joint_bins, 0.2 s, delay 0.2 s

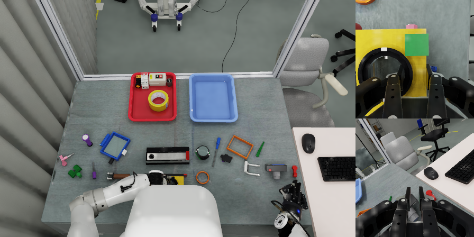R joints 28 -50 8 -103 -3 25 -31, 316 -518 165, 86 -44 -26, -51 -78 -38, 17. L joints -41 18 -73 -93 -48 -24 -71, 294 11 62, 0 -26 -97, -100 2 -1, 34. Camera -14 -23 1292, 49 0 -87, 1 -100 0

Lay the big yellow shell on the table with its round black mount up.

128 128 128 128 128 128 128 48 129 128 128 130 127 127 130 0
